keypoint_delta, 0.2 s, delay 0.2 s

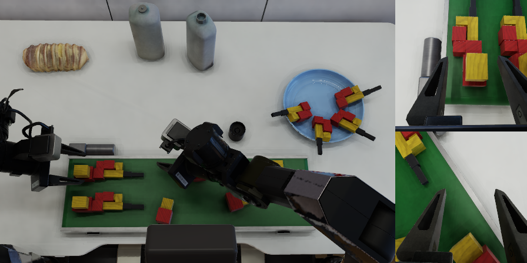R -44 790 243, -66 66 36, 55 10 83, 52. L -230 775 211, 79 61 3, 5 -2 -100, 55. Camera 865, 2 94 35, 100 -2 0

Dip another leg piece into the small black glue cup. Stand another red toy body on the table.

R522495496512498552551505526 L545500494505495500504493509
